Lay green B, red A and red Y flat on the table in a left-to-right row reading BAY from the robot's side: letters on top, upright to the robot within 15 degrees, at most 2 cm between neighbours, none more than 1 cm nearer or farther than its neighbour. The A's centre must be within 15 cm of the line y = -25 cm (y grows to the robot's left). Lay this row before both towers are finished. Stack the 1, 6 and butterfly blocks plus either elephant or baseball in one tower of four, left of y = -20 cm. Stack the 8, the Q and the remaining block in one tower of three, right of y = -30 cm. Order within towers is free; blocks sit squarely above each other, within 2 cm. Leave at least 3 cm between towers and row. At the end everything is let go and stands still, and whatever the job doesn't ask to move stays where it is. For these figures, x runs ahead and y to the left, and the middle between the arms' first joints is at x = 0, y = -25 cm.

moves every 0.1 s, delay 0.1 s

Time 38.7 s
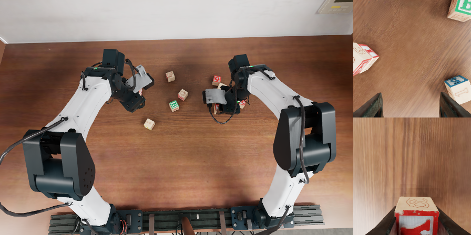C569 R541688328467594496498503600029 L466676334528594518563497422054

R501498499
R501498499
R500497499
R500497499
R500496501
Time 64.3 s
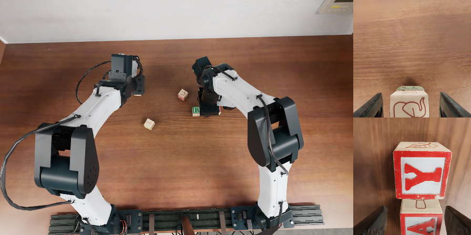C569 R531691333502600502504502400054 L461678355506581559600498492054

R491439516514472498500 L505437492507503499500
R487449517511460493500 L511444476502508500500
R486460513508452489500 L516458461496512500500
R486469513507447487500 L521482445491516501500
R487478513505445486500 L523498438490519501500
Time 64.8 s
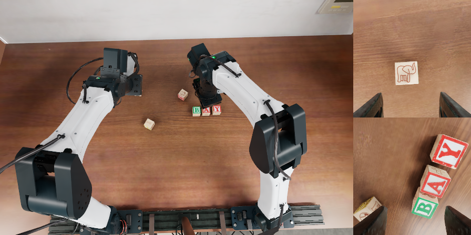C569 R526674338506599514546510412054 L463664343510585552599499484054

R488485512506444486500 L522508434489520502500
R488487510507444486500 L522512435488521502500
R488492508508443488500 L520518443491520502500
R489497504508443489500 L519524448492519502500
R490495502508442491500 L513536461492516502500
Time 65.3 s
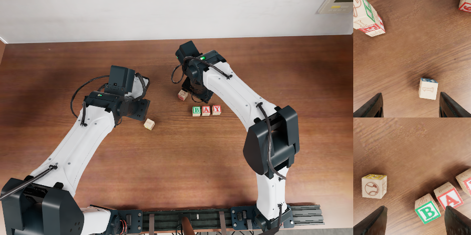C569 R521675341507596526592504460054 L470670320516592535592499461054

R487485505511442494500 L509544474493513502500
R482478509513441497500 L505541485496509501500
R480479507512441499500 L504540486495506501500
R479488507510441501500 L503530487495504500500
R477495506508441503500 L503522488496503500500
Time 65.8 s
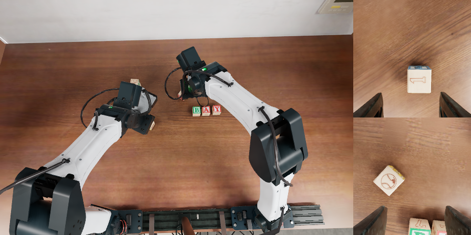C569 R514676346489592539596499528054 L471683316517594529588499452054

R479497507508444505500 L503514490497502499500
R477500508508447507500 L503510490
R482515500505457506500 L503509490
R486527494502465505500 L503508490
R490524491500477504500 L503509490
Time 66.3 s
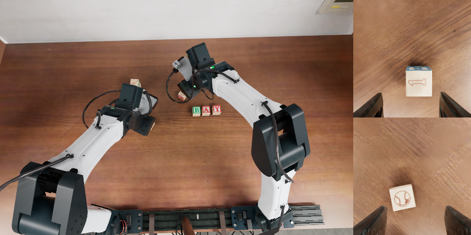C569 R510678350467588535570498571054 L471684316517594529587499451054

R493520490499485504500 L503509489
R494509493499491504500 L503506492
R496503495499494504500 L502503495
R497501496499496504500 L501500498
R497501496499496504500
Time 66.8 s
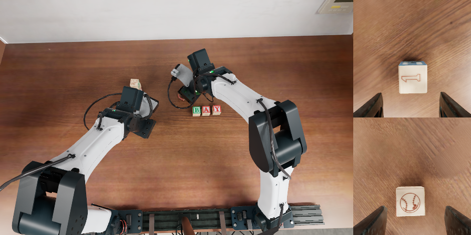C569 R509684348462587531560498580054 L472686313518595526587497451054

R497501496498497504500
R497500497498497504500
R498500497499498503500
R498500498
R499500498
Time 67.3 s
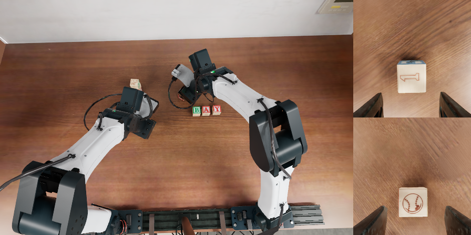C569 R508684347459587529558500581054 L472687313519595526587497450054

hold
hold
hold
hold
R499505502 L502505503
R499511504 L504512505
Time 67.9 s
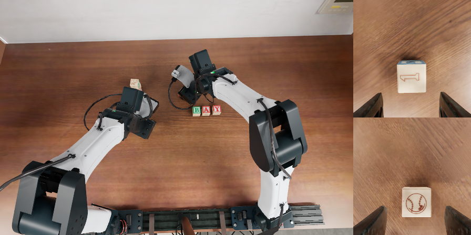C569 R508684347458586528558501582054 L472687313519595526587497450054

R498517504 L504518506
R498524502 L503525503497499502500
R498523501 L502525502496499502500
R498519500 L501522502496499502500
R498513500 L499517502497498502500
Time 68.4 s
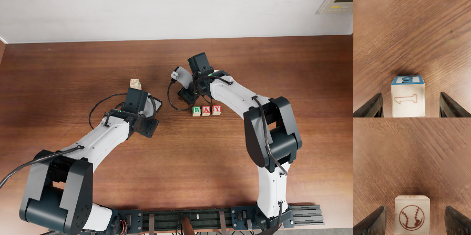C569 R507691349458586529558500582054 L474692316520594527586497449054

R498510499 L498513502498498502500
R499507499 L498509502
R499506499 L497508501498498501500
R500506499 L497508501498498502500
R500505499 L497507501498498502500
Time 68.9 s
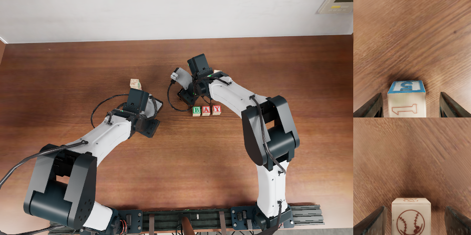C569 R507692349458586529558500582054 L475694316520594527586497449054

R500505499 L497507501498498501500
R499505499 L497506501499498501500
R500504499499500499460 L498504501499498501460
R500502500499500499460 L498502502500498501460
R500500501500500500468 L498501502500499501468
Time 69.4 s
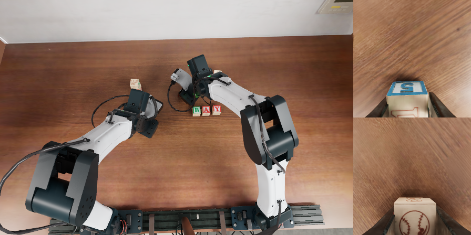C569 R507693349458586529558501582029 L475695316519595526586496450029

R500499501500500500472 L499501501500499501472
R500499501500500500472 L499501501500499501472
R500500501500500500472 L499501501500499501472
R498485505503500501490 L500490507503500500490
R496472510506500502490 L502479512506500499490
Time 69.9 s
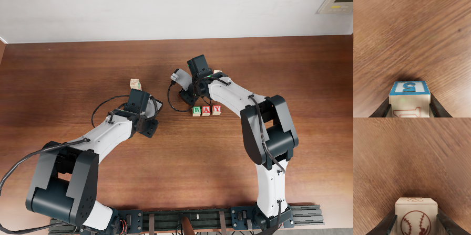C569 R507693349458586529558501582029 L474695316519595526587497450029

R496454512508502503490 L502466512509500498490
R496437514510503504490 L503455510511500496490
R501418515509513504490 L503433513510497496490
R505403517508522504490 L503418517507494497490
R515403521507532504490 L500413524505489497490
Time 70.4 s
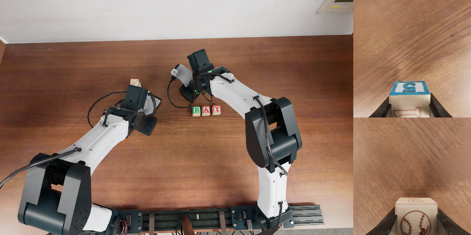C569 R508684350460587530562501578029 L474685317517594528588498452029

R523411521507539505490 L497416526503486498490
R536431522506544504490 L490426535504482497490
R546445524506547504490 L484436546505480497490
R555461527505548503490 L475460555503479498490
R563470530505549502490 L469475560502479498490
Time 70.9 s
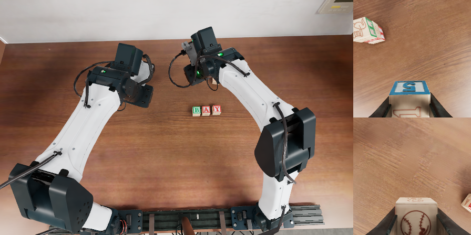C569 R517663356477586545590502543029 L472656331512594532595498469029

R565478531506546502490 L470491558502482499490
R562488530505542501490 L472500554502485499490
R548517516501532499490 L481520529499490499490
R534539505498524498490 L488536508496494500490
R520538498498515498490 L494531497496497499490
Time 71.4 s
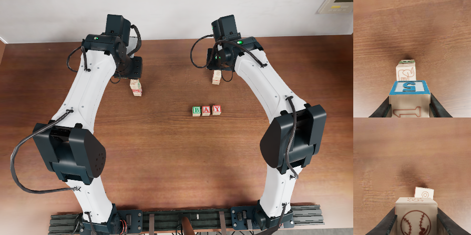C569 R541664367503585552600502491029 L462661352505594534599498490029

R511532495497508498490 L496524493496498500490
R507515497500505498490 L496512496
R505503500501504498490 L496504497
R506499500502503498490 L497501497
R505498501502503499490 L497501497
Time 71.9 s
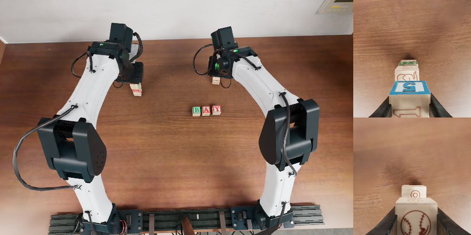C569 R542672366506587549599501486029 L462666351504595531600498491029

R505498500502503499490 L497501497
R505498500501502498490 L497500497
R504497500 L498499498
R503496500 L499497499
R502496500 L500495500
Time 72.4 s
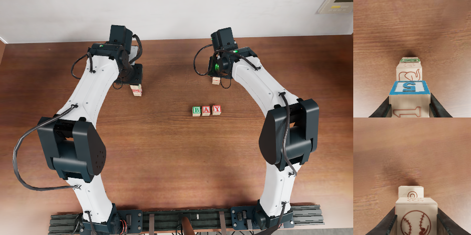C569 R543673366508587549599500485029 L461668350504595530600498492029

R501496500 L500495500
R500496500 L500495500
R500496500 L500495500
R500497500 L501495500
R499497500 L501495500
R499497500 L500495500
R500497500 L500496500
R500497500 L500497500
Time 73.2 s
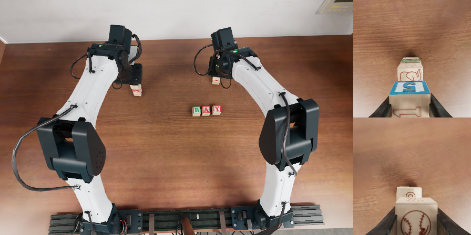C569 R543673366509587549599499484029 L461667350504595531600498492029

R500497500
R500497500
R499497500
R499497500
R499502502 L500505503
R499507504 L500510505
R498512506 L500515505
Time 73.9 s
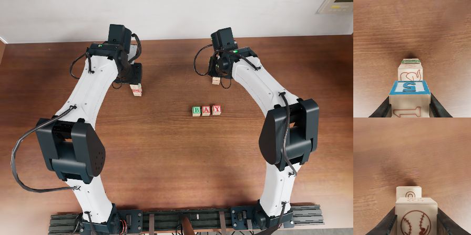C569 R543673366509587549599499484029 L461667351504594533600498492029

R498517507 L500519504
R498519505 L500520503496500500490
R499523503 L500521502496500500490
R499523501497500500490 L500521502495500500490
R499523500496500500490 L501520501495500500490
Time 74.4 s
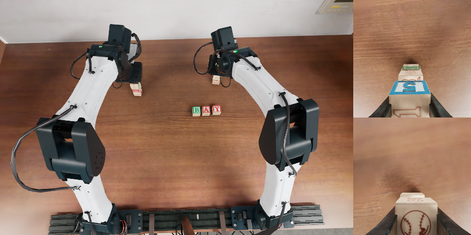C569 R543672368508585552599501484029 L461667353504594534600498492029

R499524499496500500490 L501520501495500500490
R499524499496500500490 L501518501496500500490
R499524499496500499490 L501517501496501500490
R498524499496500499490 L501517501496501500490
R499521498496500499525 L501514501496500500526
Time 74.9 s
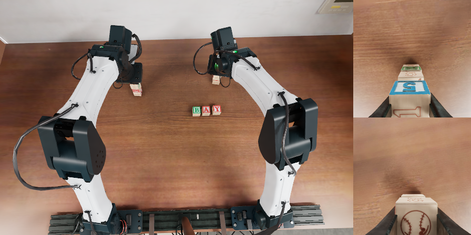C569 R543674368508585551599500484029 L461671353504595532600498492029

R500512499498500500526 L501507501498500500526
R500503500500500500521 L501499502500500499521
L500495502
L500496502
L500497501
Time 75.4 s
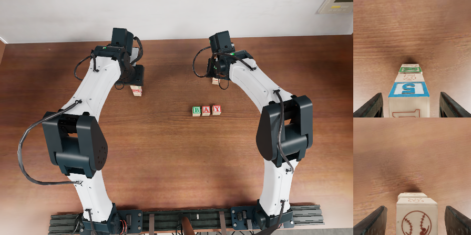C569 R543678368509586550599499484054 L461673353505595530600498493054

R499485503503500501500 L501484503504500500500
R498470506506500502500 L501471505507500500500
R500452501507500502500 L500453500509500499500
R501435496508500503500 L499437494510500499500
R502425488507500503500 L498435483507500500500
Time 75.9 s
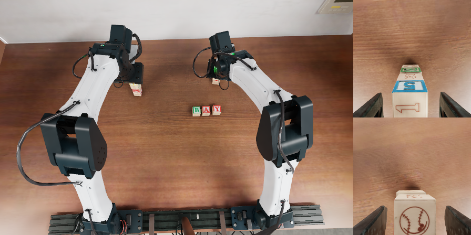C569 R544676365509588547599498484054 L461667352505595531600497492054

R502422484507500503500 L498440477504500500500
R502445484505500502500 L498465476500500500500
R502470486503500501500 L499487480498500501500
R500484490 L499495487
R500490491 L500496490
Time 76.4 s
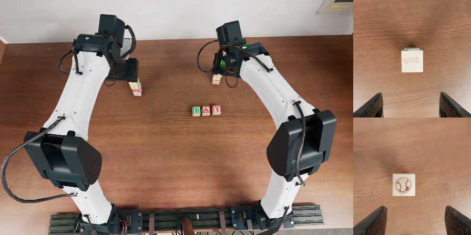C569 R545662360509587549599500483054 L460655346505595531600497493054

R499486494 L500496491
R499484496 L500496492
R499484496 L500496492
R498484496 L500496492
R498485497 L499496493
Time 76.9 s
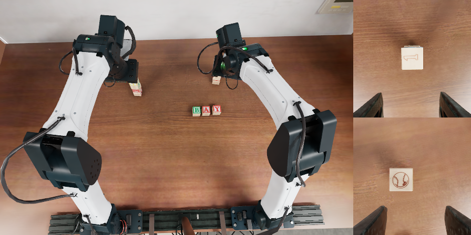C569 R545662359509587548599499483054 L460655345505595530600497493054

R498489498 L499496496
R498495499 L499498498
R498500499
R499502500
hold
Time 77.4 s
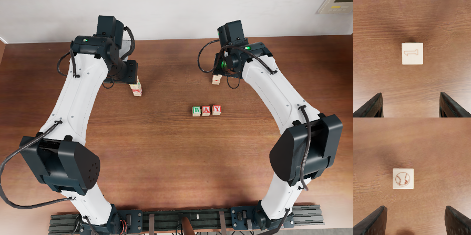C569 R545659358508586550599500483054 L460653343505595531600497493054

hold
hold
hold
hold
hold
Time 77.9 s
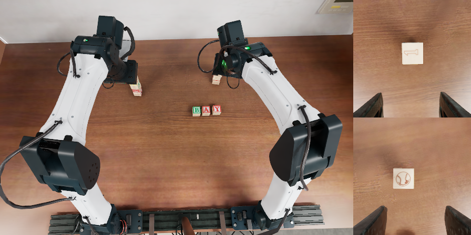C569 R545659358508586550599500484054 L460653343505595530600497493054

hold
hold
hold
hold
hold
